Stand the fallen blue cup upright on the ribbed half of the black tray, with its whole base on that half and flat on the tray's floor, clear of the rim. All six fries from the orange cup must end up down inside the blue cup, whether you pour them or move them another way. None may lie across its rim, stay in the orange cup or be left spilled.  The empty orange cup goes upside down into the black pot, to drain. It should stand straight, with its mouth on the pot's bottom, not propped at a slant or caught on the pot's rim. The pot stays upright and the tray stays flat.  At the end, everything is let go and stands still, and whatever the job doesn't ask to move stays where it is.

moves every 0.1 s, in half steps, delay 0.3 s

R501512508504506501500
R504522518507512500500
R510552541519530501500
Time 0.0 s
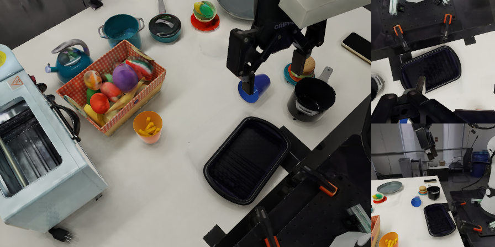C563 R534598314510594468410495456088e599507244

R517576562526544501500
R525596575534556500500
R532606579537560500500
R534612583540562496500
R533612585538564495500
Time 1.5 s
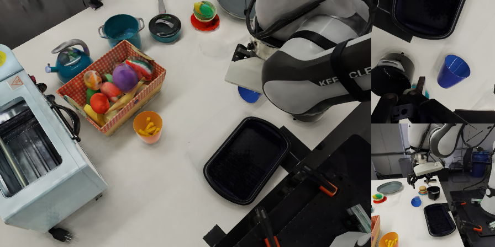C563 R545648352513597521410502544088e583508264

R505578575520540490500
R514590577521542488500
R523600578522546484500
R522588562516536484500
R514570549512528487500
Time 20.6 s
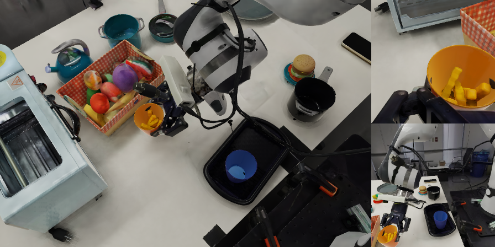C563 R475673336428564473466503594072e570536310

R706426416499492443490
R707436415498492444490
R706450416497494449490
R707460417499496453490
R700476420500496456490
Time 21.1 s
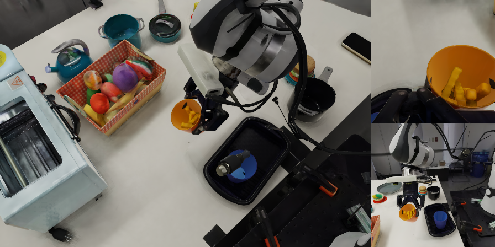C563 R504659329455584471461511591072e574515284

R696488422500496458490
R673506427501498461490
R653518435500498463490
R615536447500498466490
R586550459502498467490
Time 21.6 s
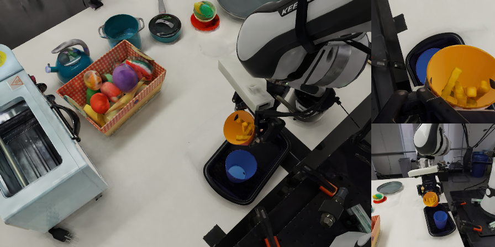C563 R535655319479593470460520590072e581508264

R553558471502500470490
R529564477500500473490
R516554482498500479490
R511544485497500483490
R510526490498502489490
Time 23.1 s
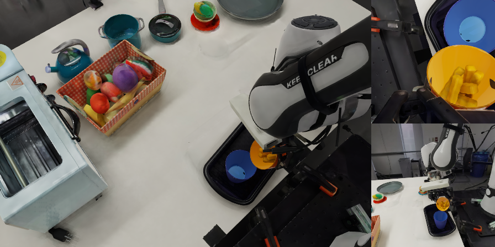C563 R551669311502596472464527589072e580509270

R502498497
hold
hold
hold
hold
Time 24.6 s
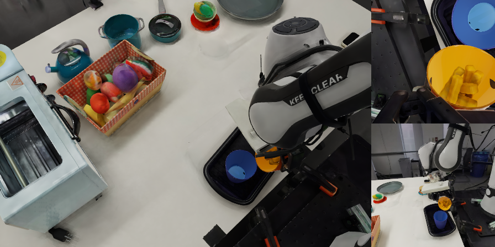C563 R554667309521594474470532590072e579509269

R464496502507504446490
R463502500506504447490
R461510499505504452490
R461514499502502457490
R461518496500502458490
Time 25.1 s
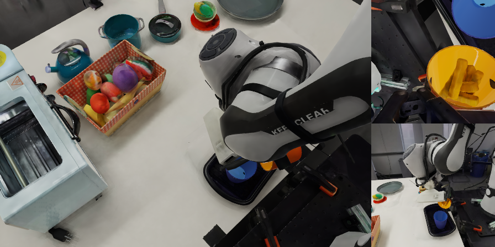C563 R554660309555582482482532593072e574512273

R464518496500502458490
R464520496500502458490
R464524496500502458490
R466526495500502458490
R466528495499504457490e395592553
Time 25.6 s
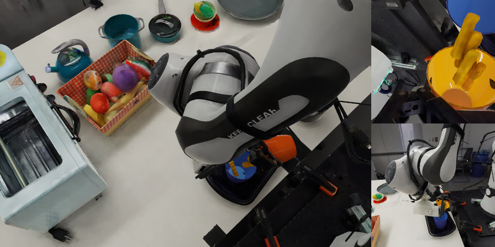C563 R551657309574566486491530595072e566518284

R469530495499504457490e389596538
R467530494500502456490
R468530489499504460490
R469532488498504464490
R475534490497506473490e416576496
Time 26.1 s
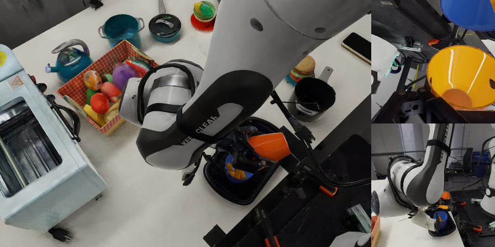C563 R548655310589545489499526597072e553528291

R481534492497506480490e424562485
R485530489495506486490
R486526485493504493490
R489524485490506497490
R493524485488506499490
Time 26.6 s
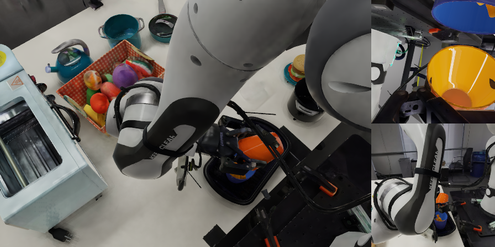C563 R545656310596528491503521598072e541538292

R495524486488506499490
R495524489490504500490
R496520492493502500490
R496512495
R497506498
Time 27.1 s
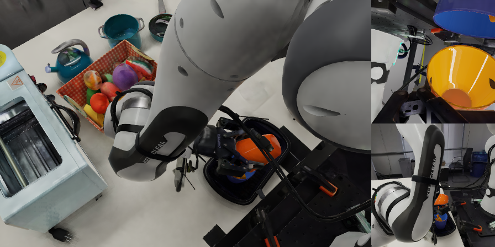C563 R544658309596525488506523597072e537541291

hold
hold
hold
hold
R503496500
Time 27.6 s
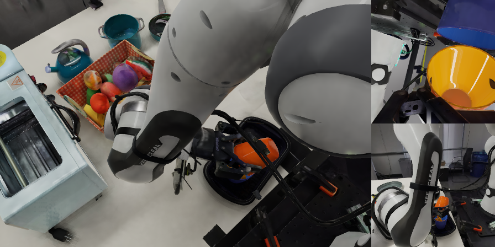C563 R543660308596525487506525597072e536543291

R503496500
R503496500
R503496500
hold
hold
R504498498
R504500498
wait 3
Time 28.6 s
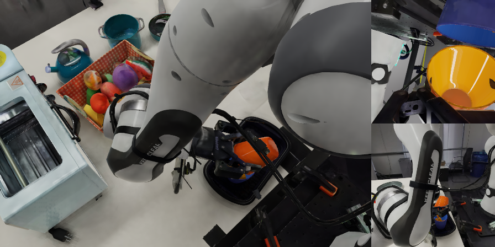C563 R543659308596525488506525597072e536542291

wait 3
R499490502502498504490
R499482502503494510490
R493468520504486522490
R489456536505478533490e552410439
R474468577506468546490e562406438
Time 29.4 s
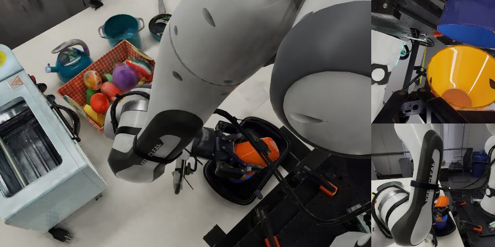C563 R543659308596527488505525597072e538539289

R467480611506460553490
R457504642505456555490
R454524659502456556490
R450538669500458552490
R449546673498462550490
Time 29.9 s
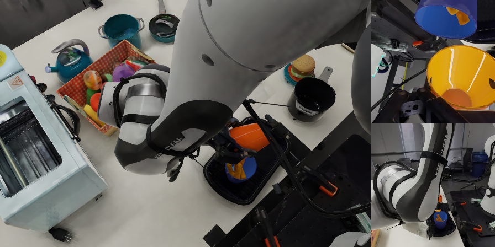C563 R538657319587550501487521597072e545530284

R447550674497464545490
R442552673495464541490
R436552675493466537490
R429560678493468534490
R434578657492470531490
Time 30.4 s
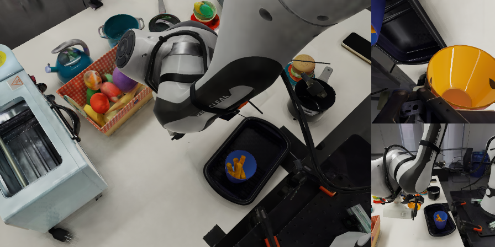C563 R528663350560578518460510591072e553525287

R442596636490472527490e480586589
R457610587489476522490e477584577
R469616549490480517490
R475600521493486510490
R481580509495492504490
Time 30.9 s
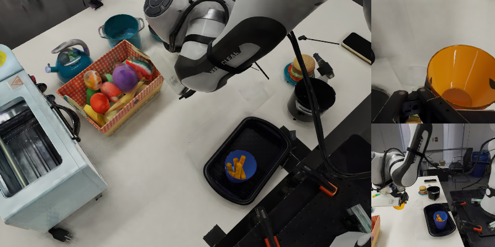C563 R519671378535591523443501582072e556531298

R484554506496494499490
R485538507
R487528508
R490524507
R491524506
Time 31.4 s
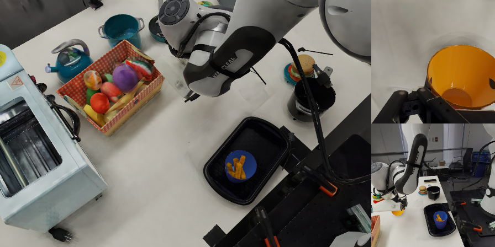C563 R517684381527594522439499579072e554539305

R492524504
R493524503
R493524503
R493522503
R493516503
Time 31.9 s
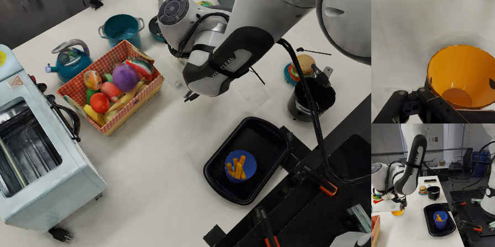C563 R516684382527594522438499579072e553540306

R494508501
R496500499
R500496497
R504496495
R504496495
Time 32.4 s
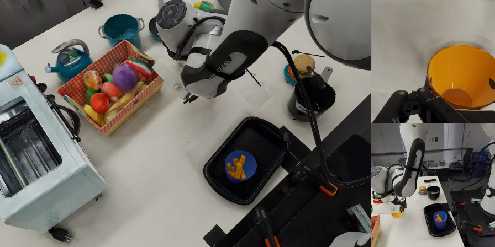C563 R515688383527594522437500578072e552543307

R504496495
R502496497
R502496497
R502496497
R502496497
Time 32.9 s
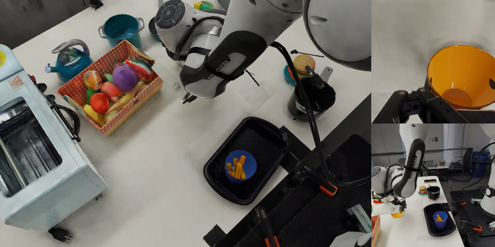C563 R515688382528594522437501578072e552543307

R502496497
R502496497
R501496498
R501496498
R500496497
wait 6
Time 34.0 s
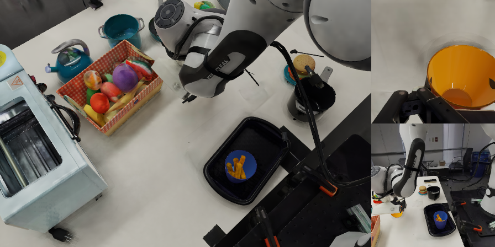C563 R515687382528594522437501578072e552543307

hold
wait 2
R500502500502500501517
R500502500502500501517
R499502502502500501517
R499500502502500501510
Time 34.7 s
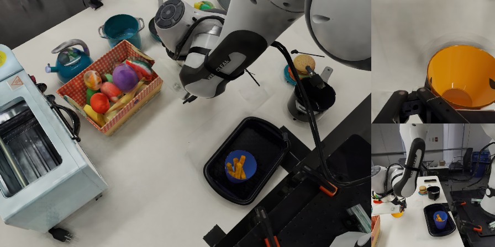C563 R515687382528594521437501578072e552542307

hold
hold
hold
hold
hold
hold
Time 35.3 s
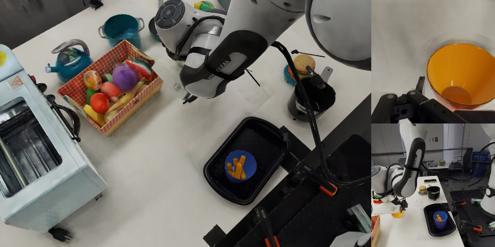C563 R515687382528594521437501578088e552542307

R502500504
R505490506498500503500
R509482509495500506500
R513464512486500517500
R516448512476498527500
R518450513466496537500
R519456514461494544500
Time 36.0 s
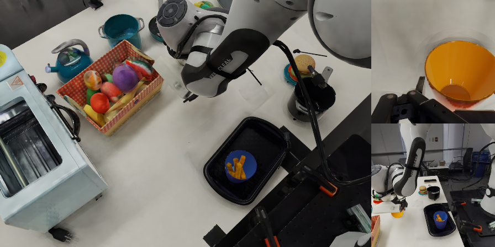C563 R516686383526594521438500578088e554541307

R516474509459494550500
R511492505457494553500
R503502502454494553500
R498510503454494553500
R489512512455494556500
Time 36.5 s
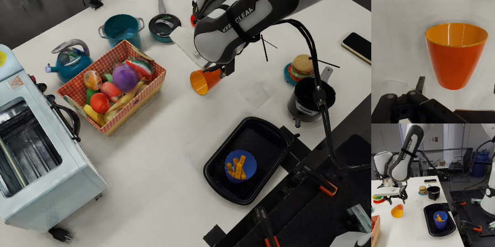C563 R520678386503600502439500579088e570538312

R484514518454494558500
R481512523454494561500
R480510528454496563500
R479510529454498563500
R479512529456498562500e549644555
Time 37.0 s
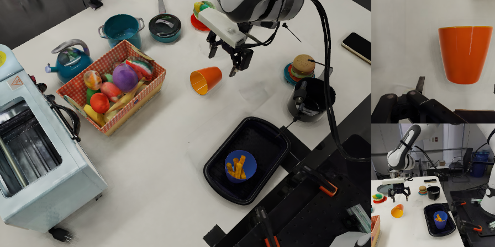C563 R525678385472592473437503577088e590546321

R474518526462500556500e531640547
R468522521468500551500
R460530511476500540500
R456534503481500533500
R457534498486500527500
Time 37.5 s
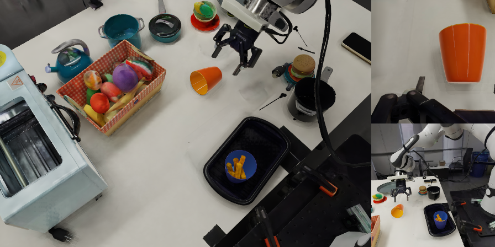C563 R526680386450573454435504576088e600562328

R460532498489500522500
R467524501493500517500
R472516505495500514500
R480506508496500512500
R484498508497500510500
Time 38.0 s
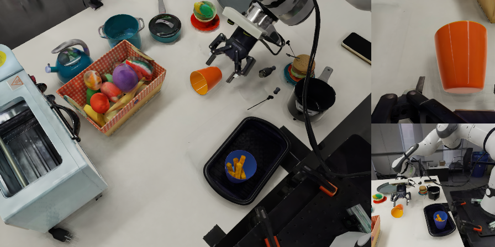C563 R521687384441561447435503576088e601575332

R489496509497500510500
R490496510497500510500
R491496509497500510500
R491498509497500510500
R493500507497500508500
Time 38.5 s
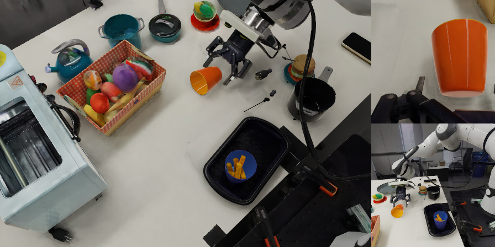C563 R519689384440560447435502576088e601578332

R494504505
R495504504
R498502503
hold
hold
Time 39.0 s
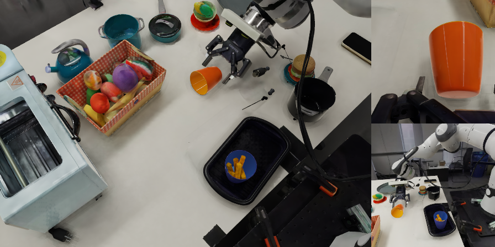C563 R518688385438557446435500576088e600580332

R503498500
R504498498
R502500497
R502500497
R502500497
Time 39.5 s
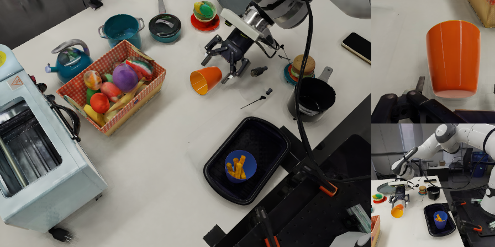C563 R517688385437556446435500576088e600581333

R502500497
R502500497
R502500497
R502500497
R502500497
R502500497
R502500497
R504498498
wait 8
R499502502500502500460
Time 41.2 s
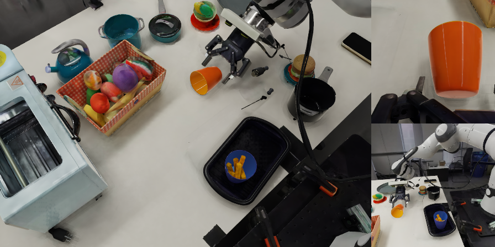C563 R518688385438557446434501575088e600580332

R499502502500502500460
R499502502500502500460
R499500502500502500460
R499500502502502501460
R499500502502502501460
R499500502502500501460
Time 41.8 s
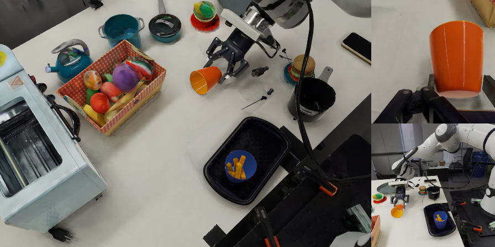C563 R518688385438557446434501576059e600580332

R499500502502500501460
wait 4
R500486500504500498490
R500472500506500495490
R511438495516502482490
R525406489521502471490
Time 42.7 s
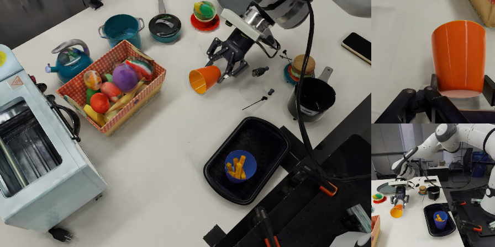C563 R518688385438557447435500576059e600577332

R556382474529504457490
R586370459532506445490
R621378442537506435490
R647390429540506428490
R664404423542508424490e442288328
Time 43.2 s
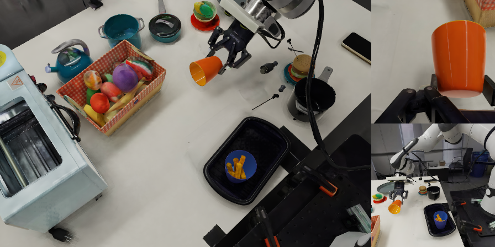C563 R521675388444572459439498579059e600559325

R668414424543508423490e429316318
R666422427543508423490
R655424432545508424490
R644430436544508426490
R638438442544508426490
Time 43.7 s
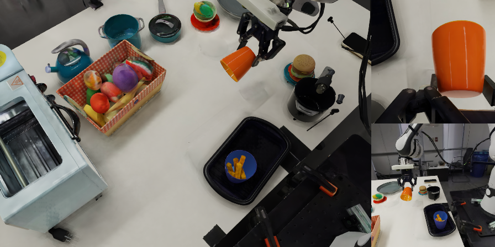C563 R544660380474594480443502582059e596527305

R633448445543508427490
R629456450543508430490
R622466457542506432490
R617470464541506433490
R588486477535506441490
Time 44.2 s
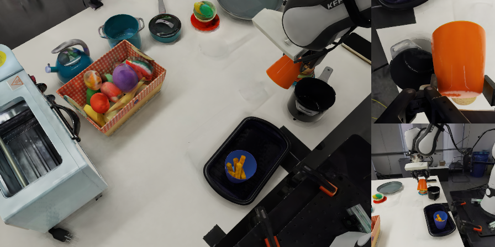C563 R575651368526596507451507587059e587512280

R562500493532504449490
R529504508524502463490
R506508519517500473490
R493506527510498483490
R489500532505498489490
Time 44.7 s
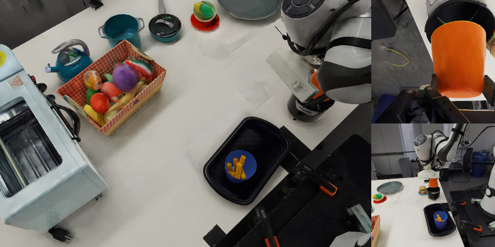C563 R593650359558579523457505590059e586510274

R487496535506496492490
R488492538505496494490
R486492537505496494490
R487492535505496494490
R488496531504496495490
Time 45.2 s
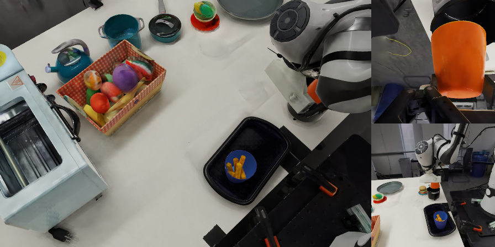C563 R594652358561575524458505591059e585510276

R490500520
R496502509
hold
hold
R502498497
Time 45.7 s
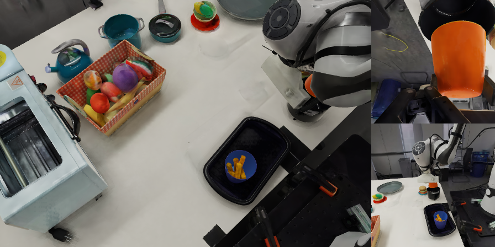C563 R592651363563573526457505590059e585511278

R502496497
R502496497
R502496497
R502496497
R502496497
R502496497
R502496497
R502496497
R502498497
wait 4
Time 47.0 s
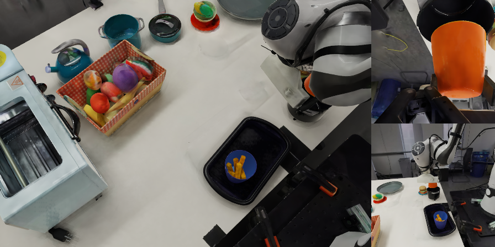C563 R593651363563573526457505590059e585511279

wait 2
R498508499
R498516499500500497490
R498538496
R496558495
R494578495
R492588497
R492588501
